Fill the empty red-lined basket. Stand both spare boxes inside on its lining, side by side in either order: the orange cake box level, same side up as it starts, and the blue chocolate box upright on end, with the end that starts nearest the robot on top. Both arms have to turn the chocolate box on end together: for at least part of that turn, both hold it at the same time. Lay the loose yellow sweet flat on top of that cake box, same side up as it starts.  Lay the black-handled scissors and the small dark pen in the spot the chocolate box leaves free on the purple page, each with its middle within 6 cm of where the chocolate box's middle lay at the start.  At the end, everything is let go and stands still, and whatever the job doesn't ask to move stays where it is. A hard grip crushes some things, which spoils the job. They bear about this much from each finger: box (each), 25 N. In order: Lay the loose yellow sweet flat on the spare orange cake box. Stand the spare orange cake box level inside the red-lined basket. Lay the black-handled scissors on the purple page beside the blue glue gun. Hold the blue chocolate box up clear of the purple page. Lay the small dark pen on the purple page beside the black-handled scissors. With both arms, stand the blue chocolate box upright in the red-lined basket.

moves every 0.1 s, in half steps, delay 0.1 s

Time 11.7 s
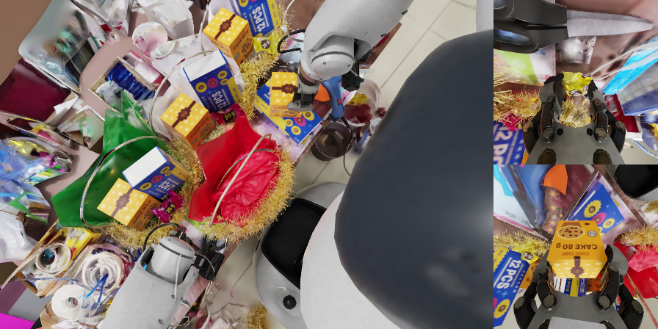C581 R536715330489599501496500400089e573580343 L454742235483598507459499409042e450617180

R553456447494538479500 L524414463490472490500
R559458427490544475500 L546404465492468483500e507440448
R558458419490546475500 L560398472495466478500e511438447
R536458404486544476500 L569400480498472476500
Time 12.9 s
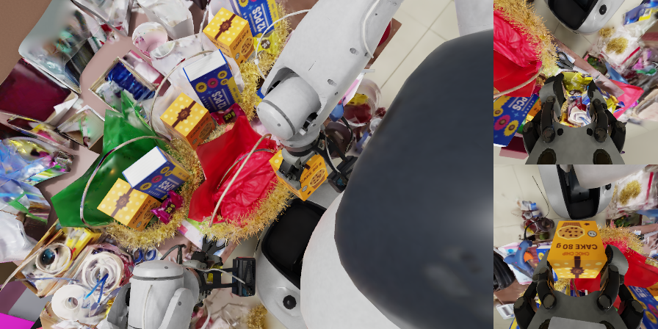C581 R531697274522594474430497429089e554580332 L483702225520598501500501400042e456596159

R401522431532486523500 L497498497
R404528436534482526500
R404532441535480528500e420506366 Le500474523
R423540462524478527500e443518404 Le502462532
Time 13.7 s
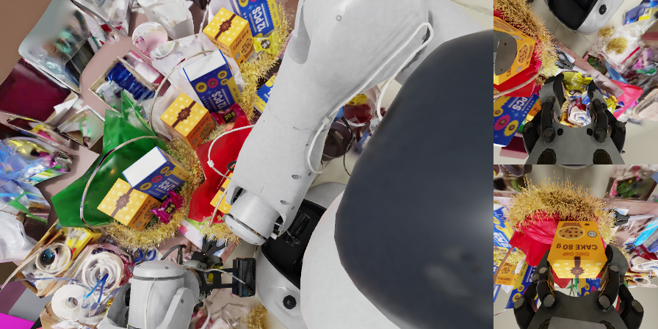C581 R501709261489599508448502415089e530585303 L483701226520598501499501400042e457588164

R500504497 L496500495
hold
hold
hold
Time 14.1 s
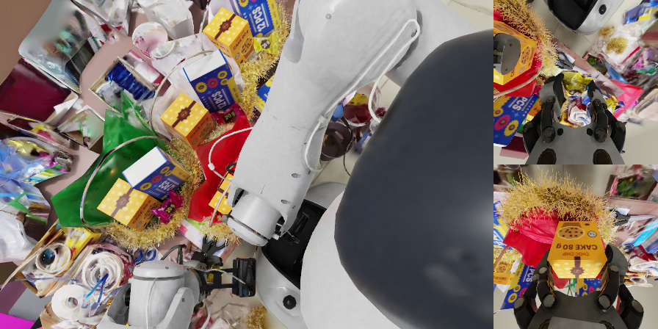C581 R501710261489599508448501414089e529587304 L483701225519598500499500400042e457585167

hold
hold
hold
hold
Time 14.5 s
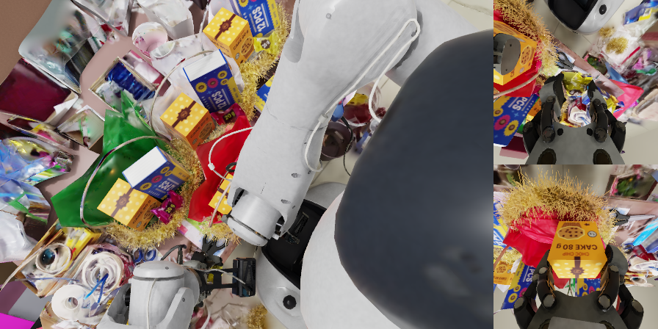C581 R501710261489599508448501415089e529587304 L483701225519598500499500400042e457584167

hold
R500506500
R500510500
R498510501
R498508501e497518513
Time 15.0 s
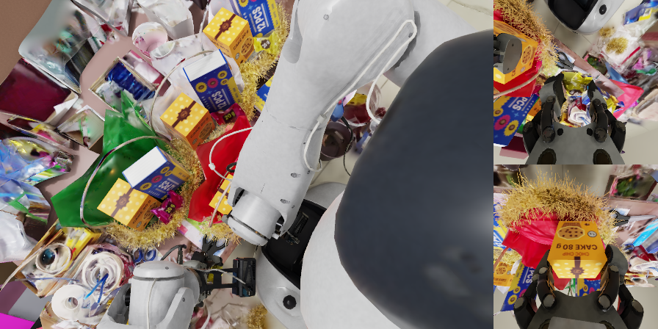C581 R501711261489599507448501415089e529588304 L483701225519598500499500400042e457584167

R498508501e497520515
R502508499
R500508500
R500500500
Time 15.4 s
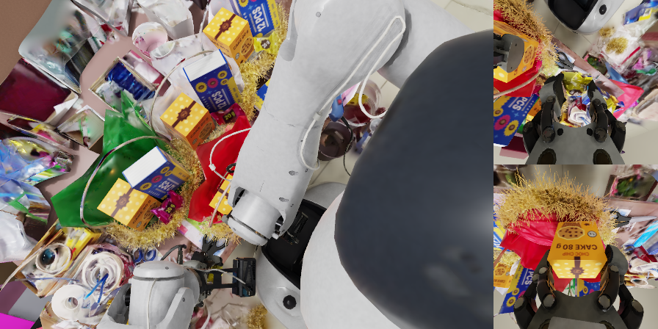C581 R501712261489599508448501415089e528590306 L483701225519598500499500400042e457584167

R500500500
R500500500
R501498502
R501496502
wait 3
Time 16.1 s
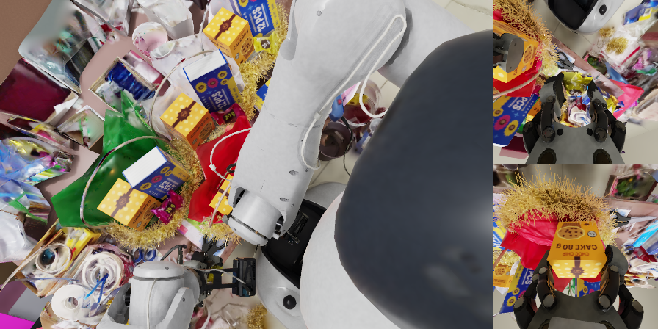C581 R501712261489599507448501415089e529590306 L483701225519598500499500400042e457584167

hold
R500498500500500500518
R500500500500500500518
R500500500500500500512
hold
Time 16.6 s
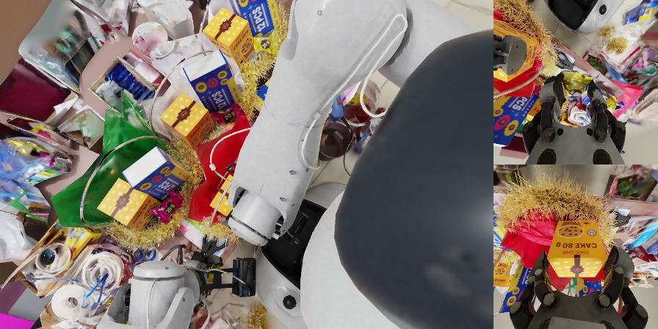C581 R501711260489599507448501415106e529590306 L483701225519598500499500400042e457584167

hold
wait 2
R504478499
R509454495
R526434510487500497500 Le504474527
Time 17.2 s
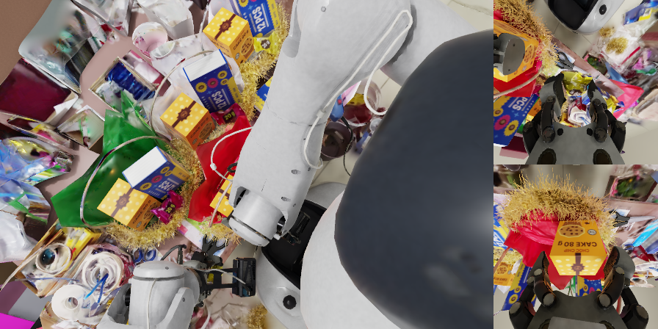C581 R502707260490599507448501415106e532587310 L483701225519598500499500400042e457583168

R544424526475502495500 Le506466536
R561426553464508490500 L511490504493498498500
R572430567454508488500 L532480520492492493500
R581448584463518486513 L553466537491488489500
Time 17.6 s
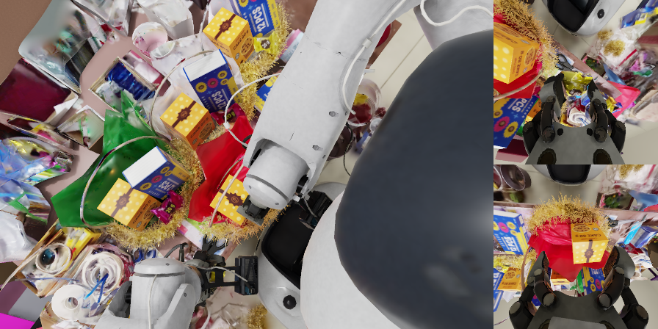C581 R515693268498599483447485416106e550580327 L486699227522597497502497400042e458579175

R583464590475526485513e648488584 L569458544489486486500
R584486591488528482508e625488550 L580452554487484484500e525448595
R579500598498530481500 L586448559485482484500e536444602
R582506598502530480500 L571460571494502492500
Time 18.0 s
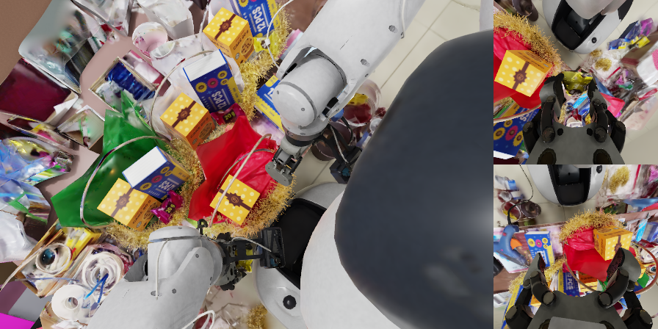C581 R533689287507596473431485430118e576578342 L504689236537592490514484402042e461573189

R581508597502532480500 L557474583503522497500
R564526598500532484500e568496504 L534498578511538504500
R546546602500534487500e537500501 L514516568518550509500
R508572596502532493500 L510520564519552508500
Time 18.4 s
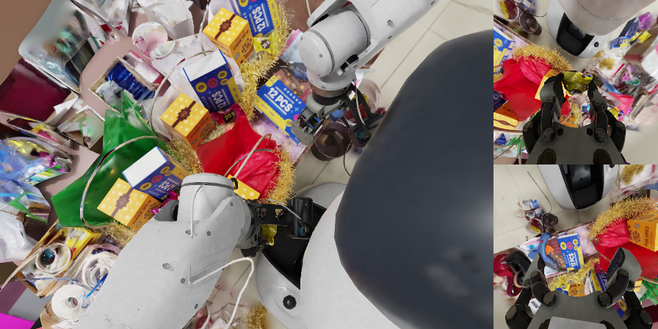C581 R547695307513595471416495447118e589580346 L511686250531594487487491401042e464572205

R474590580501528502500 L512520565521552506500
R460602565499520506500 L506524562520550512500e534498568
R454606555499514506500 L504528556520548515500e549480571
R456608544502488499500 L475538526519526533500
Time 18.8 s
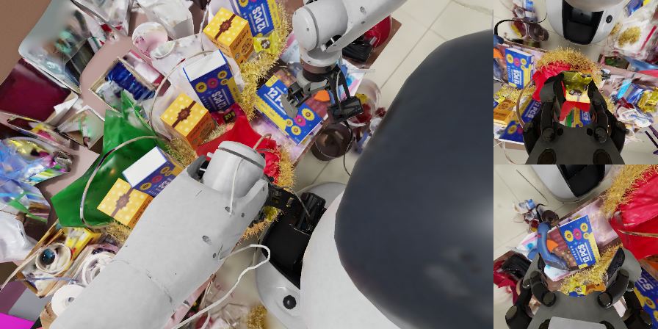C581 R538714322504595470408491461118e582590350 L513690263519598492451502413042e467575215

R459608535505466493500 L453548499522502546500
R471582518508458491500 L460544479517498540500
R485558504507456489500 L468536480512498531500
R487536497504464492500 L476526486508498522500
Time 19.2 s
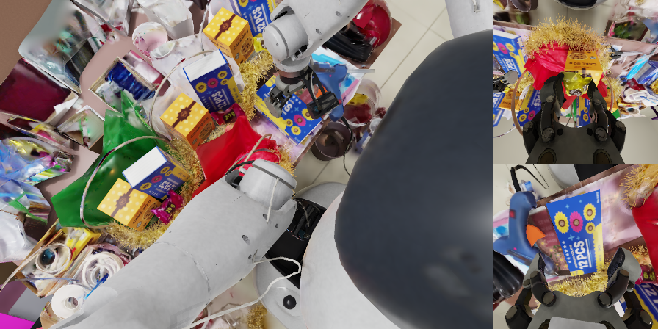C581 R533730327516596477422498437118e564601348 L504698263490599507451502413041e473573222

R490526498503474495500 L486520489504500515500
R496512498503488497500 L491512495502500509500
R499504498 L497508493
L496506495
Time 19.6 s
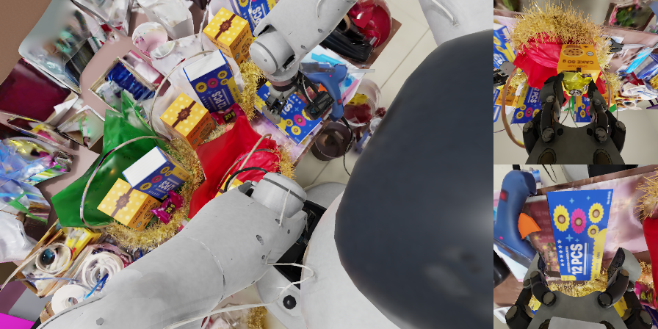C581 R532733327521596480429501429118e557604346 L502700262484598509450500413041e475573225

L497504497
L497504497
L497506497
L497504497
hold
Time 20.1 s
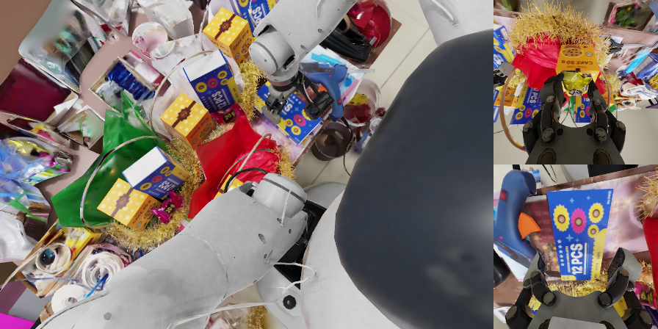C581 R532733327521596481429501429118e557604346 L502700262483598509450499413041e476572226

hold
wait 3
L497504503
L492508506
L493506508
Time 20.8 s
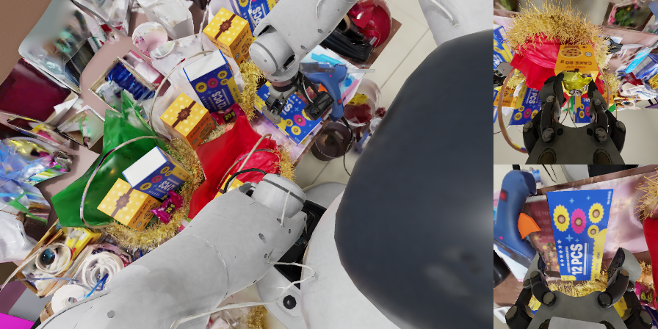C581 R532733327521596481429501429118e557604345 L501701262483598509450499413041e476572226

L498506504
L501508502
L500510500
L498508501
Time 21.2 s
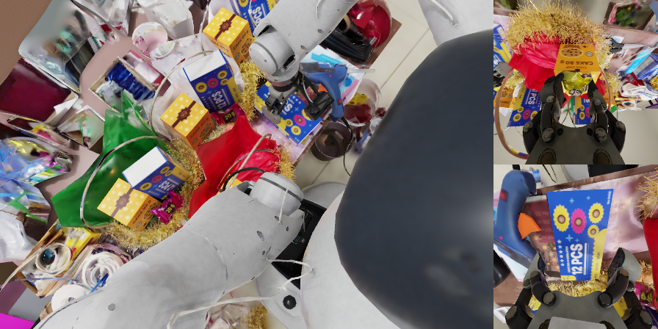C581 R532733327521596481429501429118e557604345 L501702262483598509450499413041e476573227

L500508503
L500508503
L500500500
L500500500
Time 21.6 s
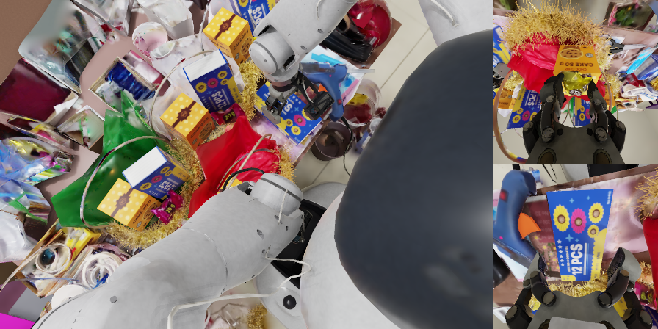C581 R532733327521596481429501429118e557604345 L501703262483598509450499413041e476574227

L500498500
hold
L500500500500500500525
L500500500500500500525
L500500500500500500516
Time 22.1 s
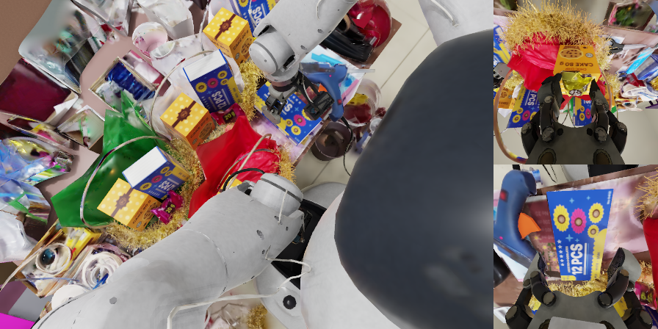C581 R532733327521596481429501429118e557604345 L501703262483598509450499413062e476574227

hold
hold
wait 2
L503478497
L507454497
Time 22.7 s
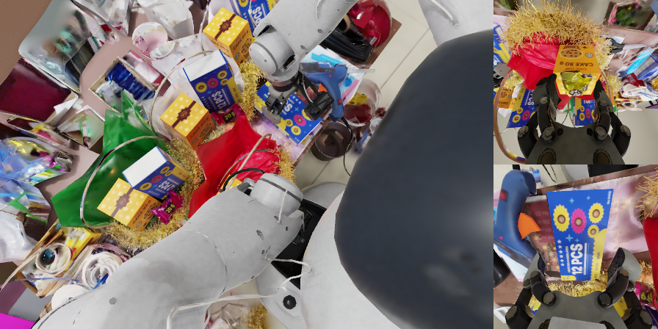C581 R532733327521596481429501429118e557604345 L501702262483598508451499413065e475573225

L511428478503498485500
L513416456505496468500
L496436431503482459494e432488326
L482464414502470455494
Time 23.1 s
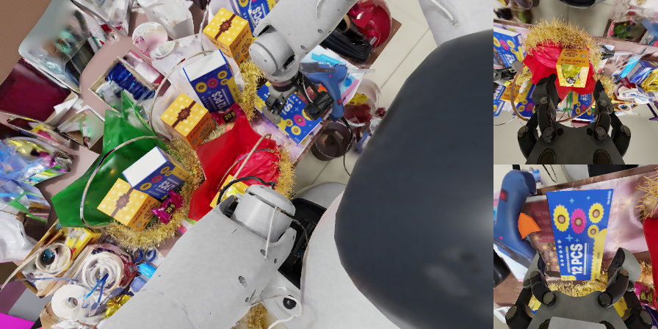C581 R532733327521596481429501429118e557604345 L503687253502600509455509411063e469568204

L464520411497456464487
L446562417488448476487
L445582416485446479492
L442584418486444480500
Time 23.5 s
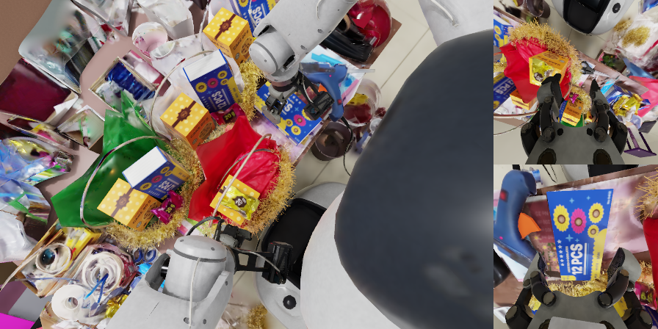C581 R532733327521596481429501429118e557604345 L493696236520598509490511401048e459576178

L446584420486444480500
L445584426488444479500e488572428
L453578445494442479500e493572431
L463572463499440483500
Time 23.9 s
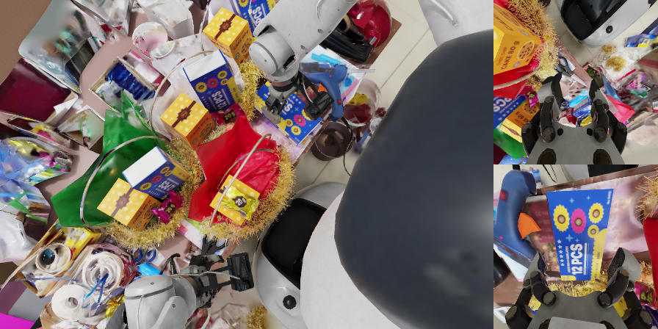C581 R532733327521596481429501429118e557604345 L482712223530594512531502405048e456589165

L476562489504440486500
L483556504507440487500
L489552514511442488500
L491552520512442490500e506560469
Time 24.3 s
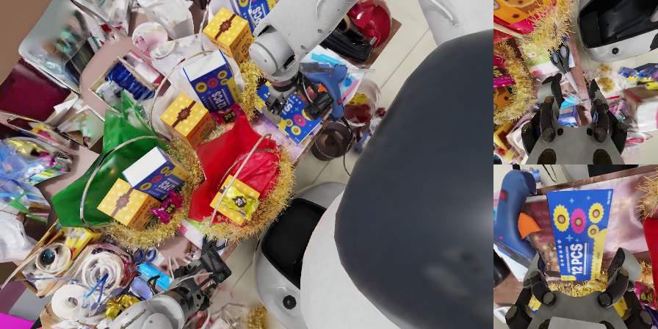C581 R532733327521596481429501429118e557604345 L477723224529590532569503428048e456601158

L496560527510450487500e495564497
L494570531509460485500
L496562527507476489500
L499548518504486492500
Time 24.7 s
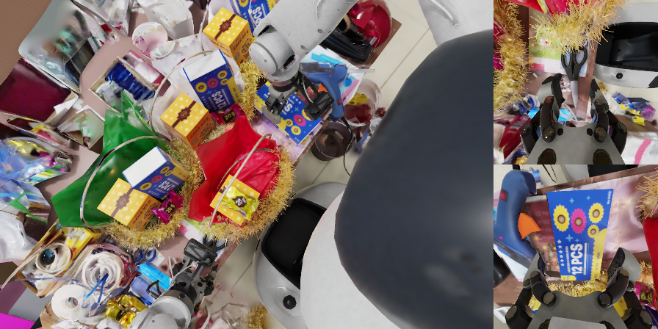C581 R532733327521596481429501429118e557604345 L475735230525585547588501452048e455611158

L499526511502494496500
L500510503
L498500501
hold
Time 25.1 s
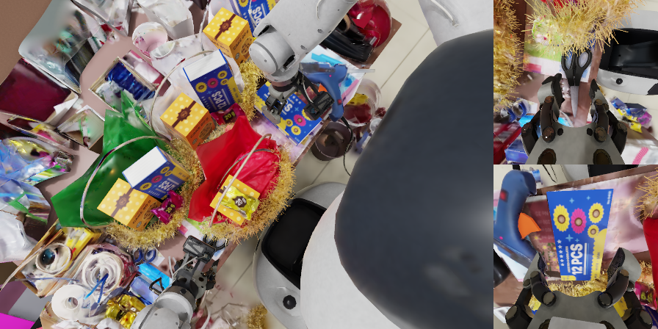C581 R532733327521596481429501429118e557604345 L475738231525584548589499454048e453615161

hold
R497504497
R496508495
R497510493
R499506496500498500500
R500506497
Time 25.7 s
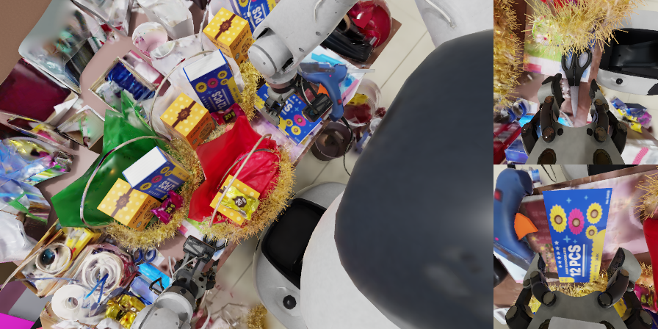C581 R531735326521596481430501429118e556605345 L475738231525584548589499454048e453615161

R499510498
R497512497
R497508497
R499508498 L498506501
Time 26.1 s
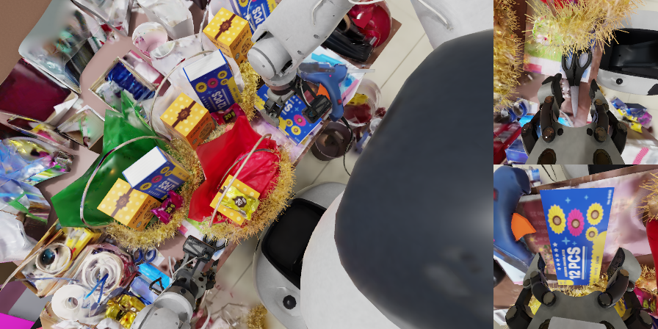C581 R531737326522596481430502429118e555607345 L475738231525584548589499454048e453615162

R499510498 L498510501
R499512498 L498514501
R499508498 L502510499
R500508500 L502510499
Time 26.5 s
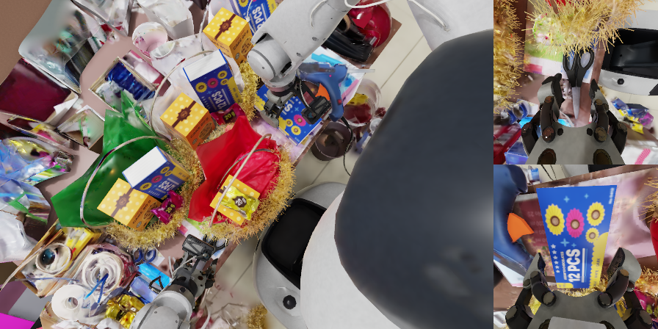C581 R531739326522596481430502429118e554608345 L474740232525584549589500454048e453616163

R499510498 L500512497499498498500
R499512498 L500514497
R499508498 L502510499
R500508500 L502508499
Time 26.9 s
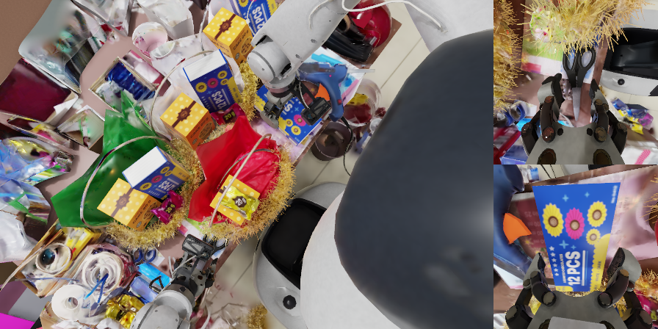C581 R531740326522596481430502429118e554610345 L474742232525584548589499455048e453618164

R499510498 L502510499
R499512498 L502512499
R499508498 L503508497
L503506497
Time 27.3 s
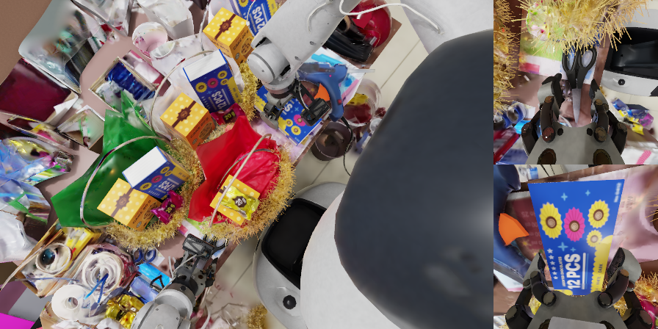C581 R531742326522596481430502429118e553611344 L474743232525584548589499455048e453619165

L502508499
L502510499
L502510499
L503510497
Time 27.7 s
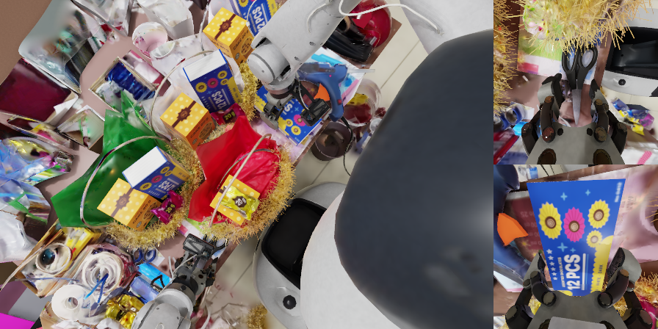C581 R531742326521596481430501429118e553611344 L474744232525584549589499455048e453619166

L503510497
L502510499
L500500500
L500500500
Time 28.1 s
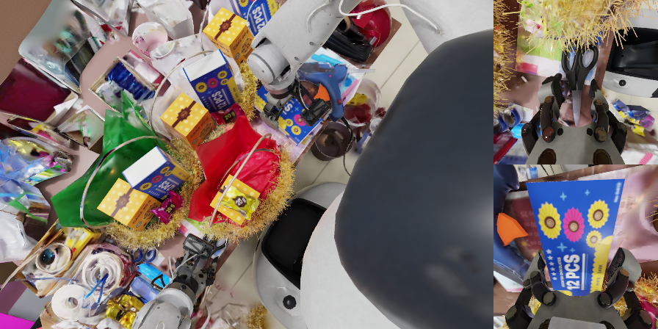C581 R531742326521596481430501429118e553611344 L474745232525583549589500455048e452620166

hold
hold
R500500500500500500494 L502502499500500500494
R500500500500500500494 L502502499500500500494
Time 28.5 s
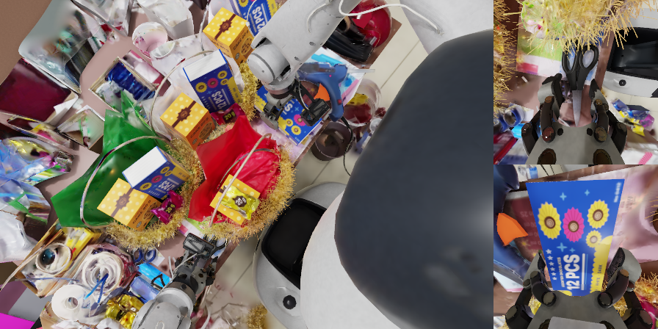C581 R531742326521596481430501429117e553611344 L474745232525584549589500455046e452620166

R500500500500500500487 L502502499500500500487
R500500500500500500487 L502502499500500500487
R500500500500500500489 L502502496500500500487
R500500500500500500492 L502502496500500500487
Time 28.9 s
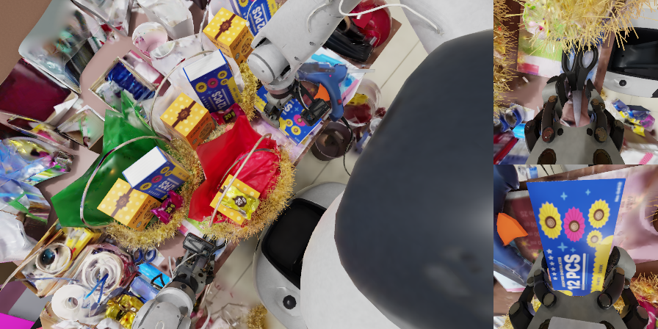C581 R531742326521596481430501429106e553611344 L474745233525583549589500455031e452620166

R500500500500500500494 L500502497500500500487
R500500500500500500494 L500502497500500500494
R500500500500500500494 L500500497500500500494
R500500500500500500504 L500500497500500500494
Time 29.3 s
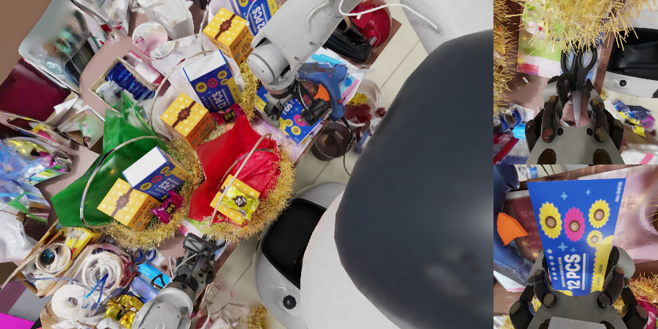C581 R531742326521596481430501429105e554610344 L474745233525583549589500455031e453619165

L500502497500500500504
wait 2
R505474496502498499500 L501482486
R508448491506496498500 L503464472497500500500
R508414494510498497500 L517456451494498499500
R507394497513500494500 L530458435494498502500
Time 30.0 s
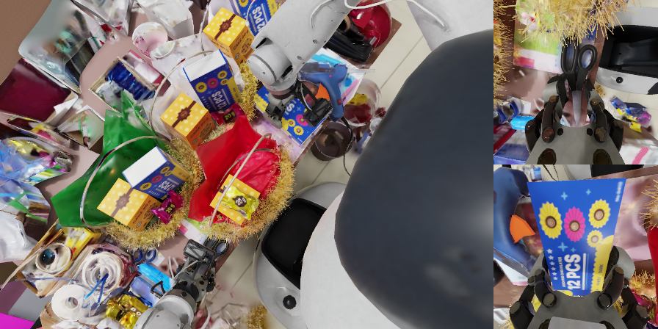C581 R533733324524596485431506427104e557603345 L475740226525585547589499455031e455616159

R528402521506524498500 L573462454497504513500
R552418543498546501500 L602458487503510523500e535498435
R573434559494558502500 L623452516507516518500e519512466
R572442557491562505500e652470529 L619456527504516515500
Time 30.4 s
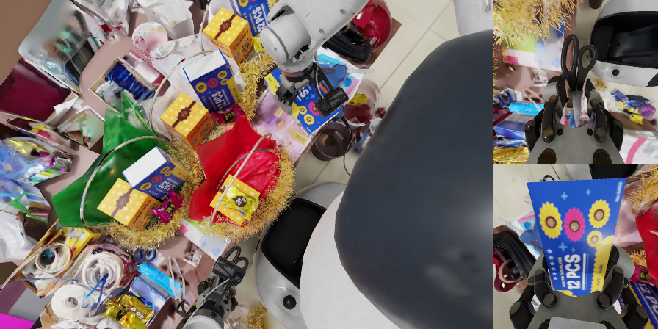C581 R542716331520596480415507447104e573590347 L493733219515588544586510449031e458614151

R574446556490564503500e652478513 L611458554499518508500
R571446553489562506500 L604458578496518501500
R568446556491562505500 L588460599496520495500
R567444554491562505500 L581462604494520492500e475546615
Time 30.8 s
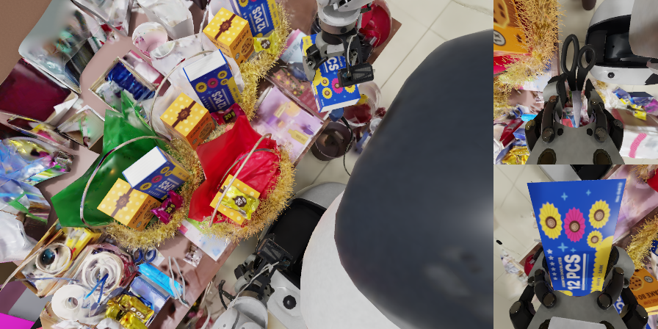C581 R557706342508594467401504489104e599585348 L513726232517591538579510439031e453621166

R557450552492554506500 L574462610494518492500e489546614
R549456545494548505500e541460465 L573462613495516491500
R536468535497534503500e511460473 L569470614495510491500
R532476530500522500500 L569476614494502489500
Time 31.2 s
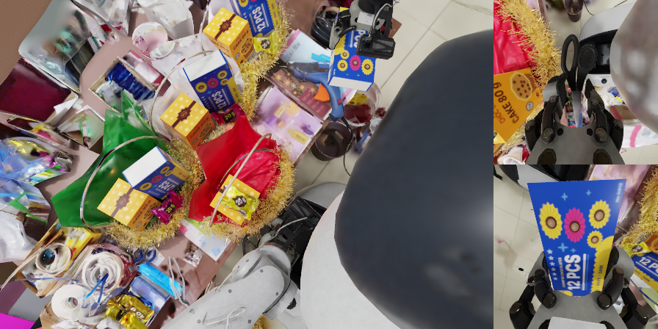C581 R567697351493593463402502522104e613580343 L527721252526592529573501431031e452630190

R516486513498512501500 L569486614493492485500e534562590
R504494505 L567494615493484482500e543572573
L568506612492472478500
L566512614493466475500
